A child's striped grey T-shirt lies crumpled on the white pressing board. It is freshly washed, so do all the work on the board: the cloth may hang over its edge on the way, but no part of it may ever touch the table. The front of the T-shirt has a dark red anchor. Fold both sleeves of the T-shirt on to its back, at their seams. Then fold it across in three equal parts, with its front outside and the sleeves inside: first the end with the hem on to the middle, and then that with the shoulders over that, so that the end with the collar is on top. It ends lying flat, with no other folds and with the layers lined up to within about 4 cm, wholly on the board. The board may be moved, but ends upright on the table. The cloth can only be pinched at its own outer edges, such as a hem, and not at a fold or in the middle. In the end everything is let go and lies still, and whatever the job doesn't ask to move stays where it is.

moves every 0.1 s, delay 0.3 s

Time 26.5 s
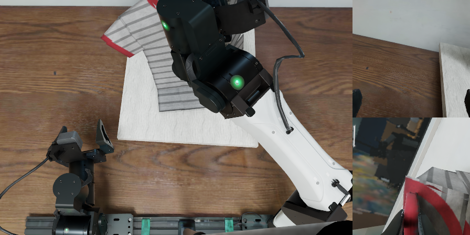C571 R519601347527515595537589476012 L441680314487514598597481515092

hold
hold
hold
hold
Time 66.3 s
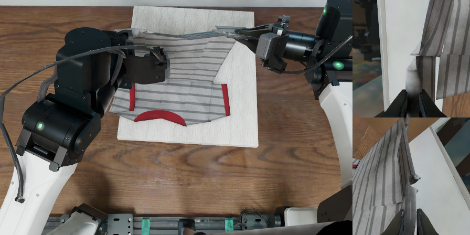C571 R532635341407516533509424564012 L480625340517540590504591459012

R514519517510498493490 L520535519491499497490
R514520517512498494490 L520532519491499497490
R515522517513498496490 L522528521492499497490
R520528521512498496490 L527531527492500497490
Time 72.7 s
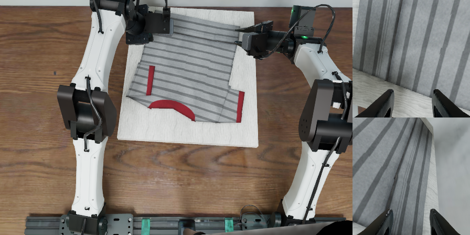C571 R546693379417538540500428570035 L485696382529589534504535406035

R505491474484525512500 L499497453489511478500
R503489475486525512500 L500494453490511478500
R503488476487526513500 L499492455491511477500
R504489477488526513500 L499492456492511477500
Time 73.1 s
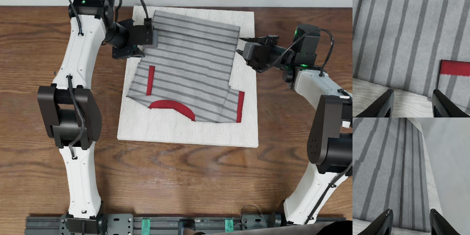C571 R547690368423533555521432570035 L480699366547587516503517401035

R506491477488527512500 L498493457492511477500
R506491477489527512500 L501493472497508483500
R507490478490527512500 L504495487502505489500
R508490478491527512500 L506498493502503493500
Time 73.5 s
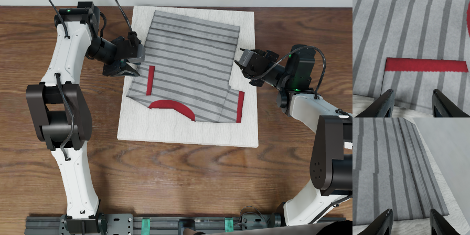C571 R545689359433533567544445571035 L477700350564577496496498400035

R509491478491528512500 L505499492500502495500
R510491478492528511500 L504499493499501496500
R511490478493528511500 L504500493499500497500
R512492477492529511500 L503499495
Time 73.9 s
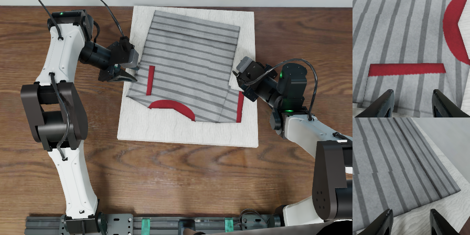C571 R544690351447537576564459565035 L477698347571570493491499400035

R512494477492529512500 L501497497
R513494477493530512500 L501494500
R514495477493530512500 L500494501
R514494476494530512500 L500494501
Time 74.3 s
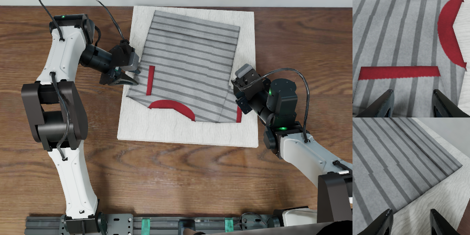C571 R543689344460541582579470554035 L478699345573568491491496401035

R514493477495530512500 L500495500
R514492485498524509500 L500497500
R515492487499523509500
R513494486498521508500
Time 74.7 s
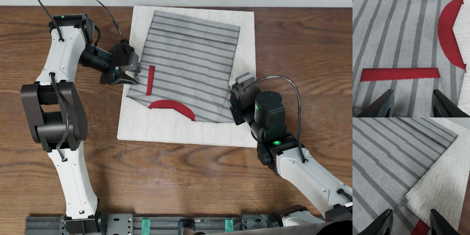C571 R542690335477549584592484534035 L479698345573568492491498400035

R510492485499520508500
R510488493502516507500
R509486496504515507500
R508486496503513506500
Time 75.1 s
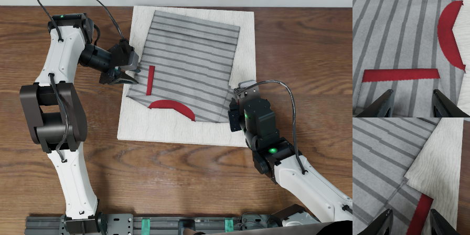C571 R543692330489555583597490520035 L479697345573568492491499400035

R505485494503513506500
R505483496504513507500
R504480498505513507500
R503478500505512507500
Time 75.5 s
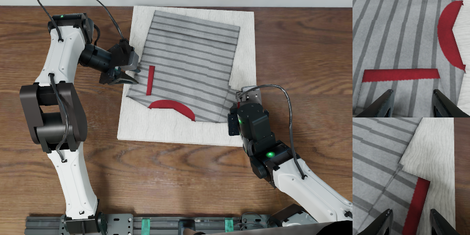C571 R545694326498559581600494508035 L479697345573568492491499400035

R502477503507509506500
R502477506508507506500
R502478507508505504500
R502479506507504504500
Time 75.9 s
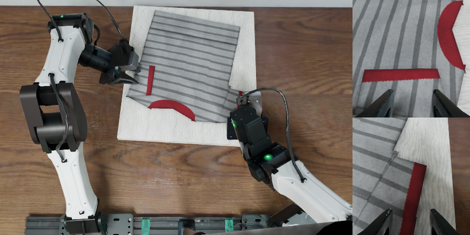C571 R545695323503562578600496500035 L479697345573568492491499400035

R501480506507504503500
R501480506507504503500
R501483506506503503500
R501489504504502502500
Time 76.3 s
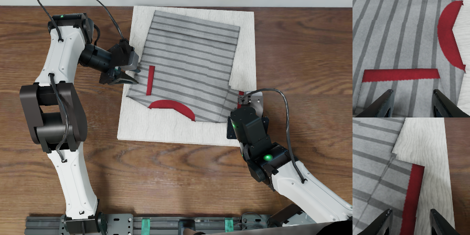C571 R546694323504561579600498497035 L479697345573568492491499400035

R500494502
R500498502
hold
hold
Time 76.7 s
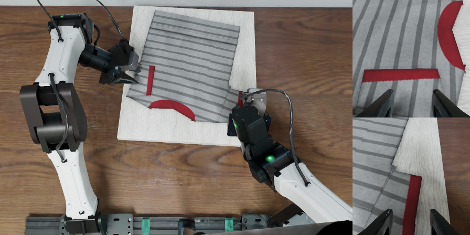C571 R546690324505557582600500494035 L479697345573568492491499400035

hold
hold
R501509509499505500500
R503518517499511500500
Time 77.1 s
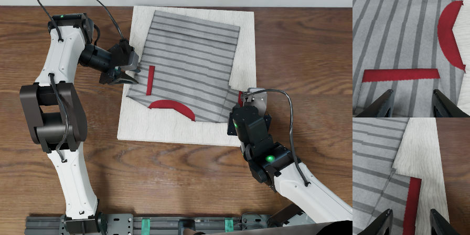C571 R546689324505556582600501494035 L479697345573568492491499400035

R505527520498514499500
R508530517498515499500
R508525510499511499500
R507520505499507499500
R506519500499504499500
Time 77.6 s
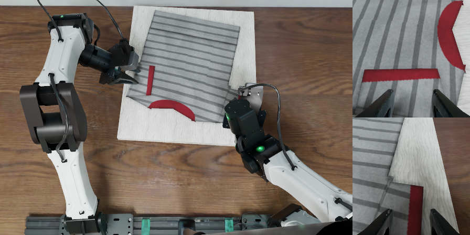C571 R545692329510556582599501487035 L479697345573568492491499400035

R505522497498502498500
R506522494496501497500
R508522491494501497500
R508520490495501497488 L503508509500498500500
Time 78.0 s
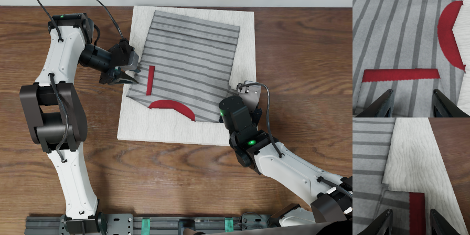C571 R546697334516554583598504478035 L479697345573568492491499400035

R508519490495501497488 L507516518500495500500
R508520490495501496481 L509523522498494500500
R508520489494501496487 L511527519495493499500
R507516491495500497491 L511527511494495499500
